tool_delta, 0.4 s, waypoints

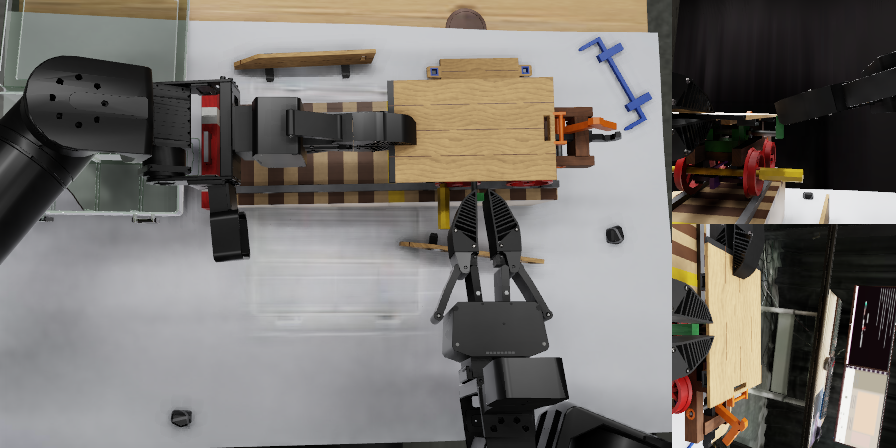R 190 542 53, 2 25 97, 99 -13 1, 10. L 118 556 127, 99 -12 1, 12 99 1, 4. Camera 699, 9 99 7, 100 -9 0

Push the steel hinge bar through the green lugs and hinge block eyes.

R501500504500499499490 L500500500500500500496
